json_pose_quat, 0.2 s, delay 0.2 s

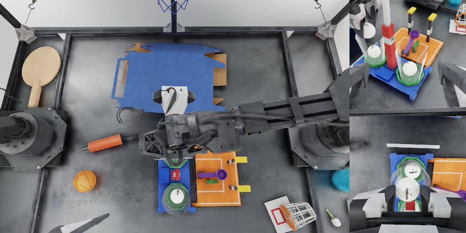R -54 8 141, -1 3 -100, 3 -100 -3, 37. L -241 123 234, 52 -80 -31, -84 -54 1, 80. Camera -127 0 688, 29 1 -96, 0 -100 -1
{"right": {"position": [-0.054, 0.008, 0.141], "rotation": [0.015, -1.000, -0.016, 0.004], "gripper": 0.037}, "left": {"position": [-0.241, 0.123, 0.234], "rotation": [0.281, 0.713, -0.385, 0.514], "gripper": 0.080}}

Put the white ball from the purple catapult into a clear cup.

{"right": {"position": [-0.054, 0.005, 0.127], "rotation": [0.000, -1.000, -0.019, 0.002], "gripper": 0.049}, "left": {"rotation": [0.280, 0.713, -0.386, 0.514], "gripper": 0.081}}
